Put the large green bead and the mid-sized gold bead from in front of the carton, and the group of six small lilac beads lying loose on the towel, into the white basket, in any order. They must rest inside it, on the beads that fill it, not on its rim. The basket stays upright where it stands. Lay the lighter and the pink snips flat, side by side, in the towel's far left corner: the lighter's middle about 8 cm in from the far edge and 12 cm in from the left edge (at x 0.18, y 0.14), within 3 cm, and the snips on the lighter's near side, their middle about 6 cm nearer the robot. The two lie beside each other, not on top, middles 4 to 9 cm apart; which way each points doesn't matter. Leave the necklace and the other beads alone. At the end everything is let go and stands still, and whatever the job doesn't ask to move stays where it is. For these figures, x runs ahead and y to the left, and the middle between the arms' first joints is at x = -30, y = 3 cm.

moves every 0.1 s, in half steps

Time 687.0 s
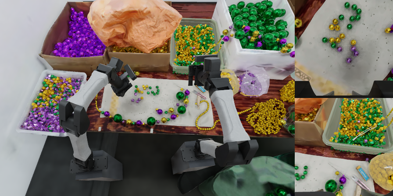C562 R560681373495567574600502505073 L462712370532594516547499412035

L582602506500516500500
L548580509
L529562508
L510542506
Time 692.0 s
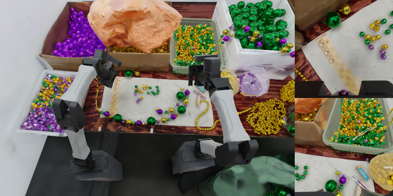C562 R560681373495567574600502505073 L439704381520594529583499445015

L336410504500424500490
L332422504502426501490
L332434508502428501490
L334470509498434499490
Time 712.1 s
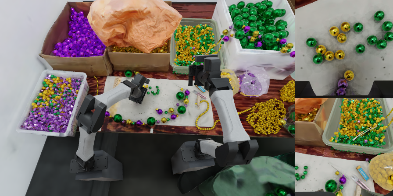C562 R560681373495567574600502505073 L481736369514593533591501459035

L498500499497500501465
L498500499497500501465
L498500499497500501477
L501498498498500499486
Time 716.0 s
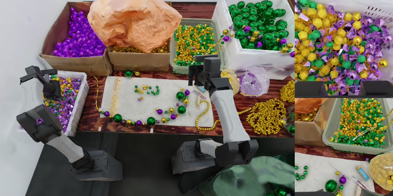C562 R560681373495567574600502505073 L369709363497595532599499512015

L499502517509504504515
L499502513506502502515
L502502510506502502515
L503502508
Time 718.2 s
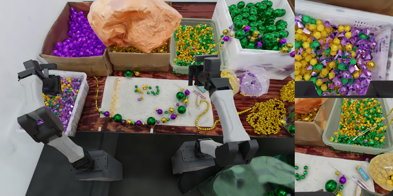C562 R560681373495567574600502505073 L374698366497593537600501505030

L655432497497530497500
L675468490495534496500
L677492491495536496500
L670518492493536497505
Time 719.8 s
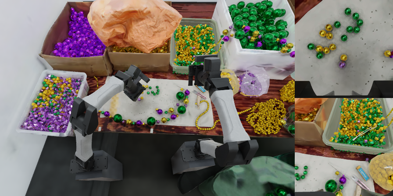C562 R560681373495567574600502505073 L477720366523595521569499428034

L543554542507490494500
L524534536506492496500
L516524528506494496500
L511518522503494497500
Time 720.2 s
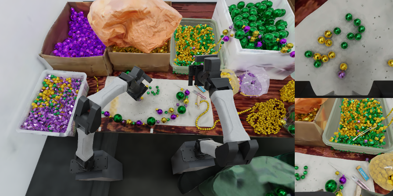C562 R560681373495567574600502505073 L481723369524594524571500429034

L509518519
L507518514
L505520513
L504518510
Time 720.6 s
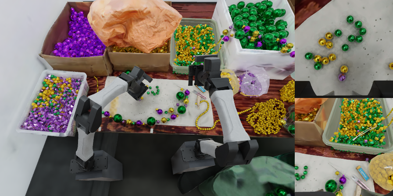C562 R560681373495567574600502505073 L481725370524594525572500430034

L503512508
L501502507
L501494507
L501494507
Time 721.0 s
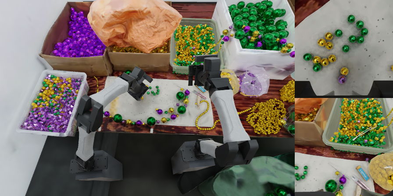C562 R560681373495567574600502505073 L482726371524594525572500431034

L501496503
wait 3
L501520503
L503538508
L506552511
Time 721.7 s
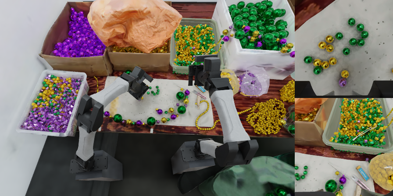C562 R560681373495567574600502505073 L483727372525593526572500431034

L507562509
L503554503
L501544498
L500530496
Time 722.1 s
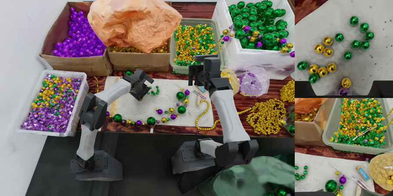C562 R560681373495567574600502505073 L484733374525593526572500431034

L498522495
L496518494
L493518491
L494518489
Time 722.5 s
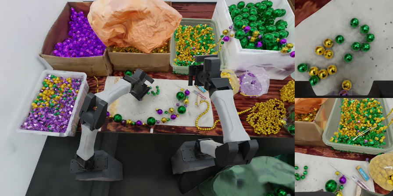C562 R560681373495567574600502505073 L484734374526593527572500431034

L492518488
L493516491
L494512493
L497506497
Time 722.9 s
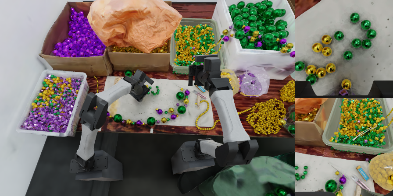C562 R560681373495567574600502505073 L483736373525594526572500431034

hold
hold
hold
hold
L500498500500500500466
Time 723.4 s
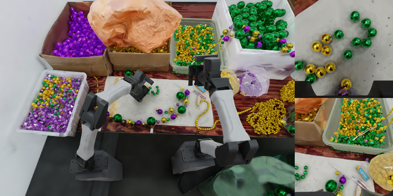C562 R560681373495567574600502505073 L483736373524594525572500431029

L500498500500500500466
L500498500500500500477
L500498500500500500486
L500498500500500500486
L500498500500500500486
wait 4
L500474500
L500452500
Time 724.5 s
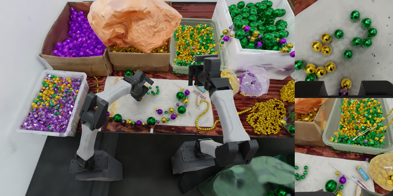C562 R560681373495567574600502505073 L483736373524594525572500431015

L478410502500494500490
L456372506503490499490
L415352506503480497490
L380340507506472496490
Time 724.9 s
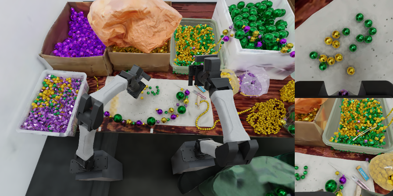C562 R560681373495567574600502505073 L476724373522595524576499435015

L353352504506464496490
L347372499505460498490
L345398492503460499490
L343416487499458502490
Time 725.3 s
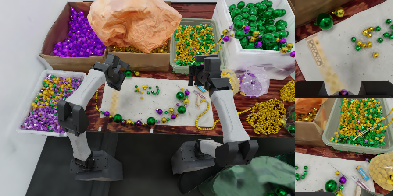C562 R560681373495567574600502505073 L451706376517593532588500453015

L339430487497456501490
L337436487497456501490
L335438490502456501490
L336436493504458500490
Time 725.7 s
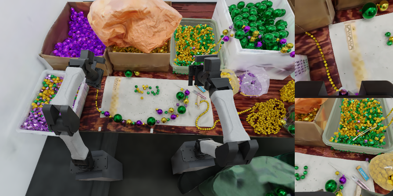C562 R560681373495567574600502505073 L423700376508595531598499478015

L338442494506460500490
L337448495508464501490
L339470496506470500490
L339490496504474500490
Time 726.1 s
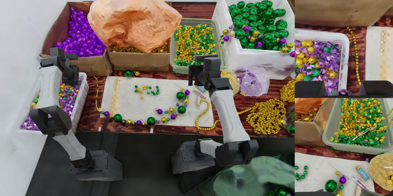C562 R560681373495567574600502505073 L394694375498593535600501503015

L352526502501482498490
L365554502499488497490
L406570509
L437574515504506500490
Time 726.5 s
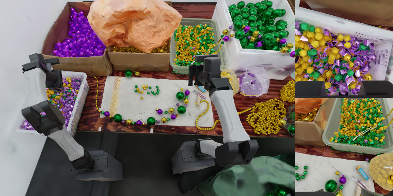C562 R560681373495567574600502505073 L372703373495595532599500515015

L471560518506508500490
L490548520506510500490
L495526522508508501490
L495514517506506500490
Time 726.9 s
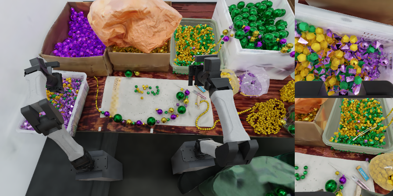C562 R560681373495567574600502505073 L370709375495594534599501512015

L500510506503504499516
L499506508503504499515
L501504509503504499515
L501504507
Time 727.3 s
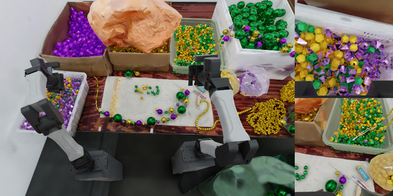C562 R560681373495567574600502505073 L370709375496594534599501512031

L501504507
L500504504
L501504503
hold
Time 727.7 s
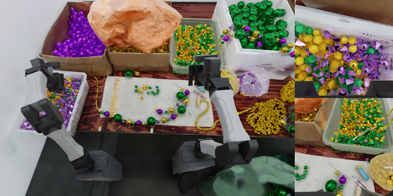C562 R560681373495567574600502505073 L370710376496594535599500510030

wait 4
L501478498
L501454498
L516412502507504499500
L531376509513506499500
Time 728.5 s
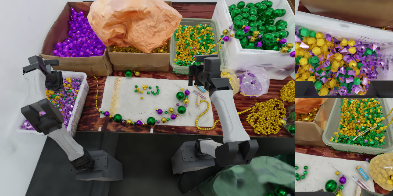C562 R560681373495567574600502505073 L370704377497593536599500510030

L579376518521512496508
L622388524526518495508
L663426529532524491519
L676448534539524490512
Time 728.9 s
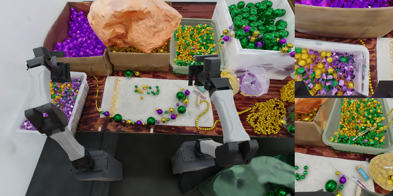C562 R560681373495567574600502505073 L388693381503589546600498498047

L668478544546522489521
L656490562554520490511
L647500578560520490518
L646500586565520490508
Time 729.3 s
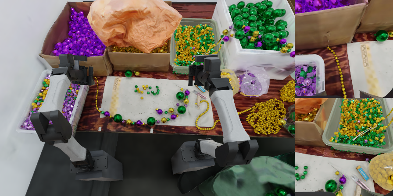C562 R560681373495567574600502505073 L415700385516580558598494482070

L643500594567520489508
L641498598568520487500
L635500602568518487500
L635508603564516487500
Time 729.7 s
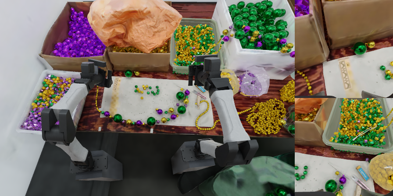C562 R560681373495567574600502505073 L438709394529564572594496466073

L624528603553512487500
L615546598543508490500
L587542588532500491500
L567532580525496493500
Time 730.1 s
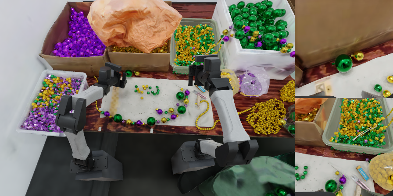C562 R560681373495567574600502505073 L456724404537553576591498458073

L541504569522492494500
L526478567522492494500
L514460551520492493500
L510456539518494494500
